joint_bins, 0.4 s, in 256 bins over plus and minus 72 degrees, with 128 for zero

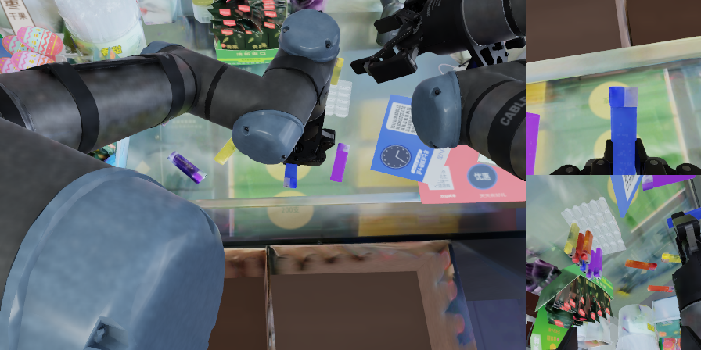R joints -78 -96 -121 -19 122 142, 556 -186 227, 36 61 -71, -86 51 0, 88. L joints -116 -121 -100 -49 90 161, 492 -87 14, 0 0 -100, 14 99 0, 21. Camera 75 -6 751, 46 -3 -89, -4 -100 1

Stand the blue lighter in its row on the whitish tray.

128 128 128 128 128 128 139 129 131 129 123 126 127 0
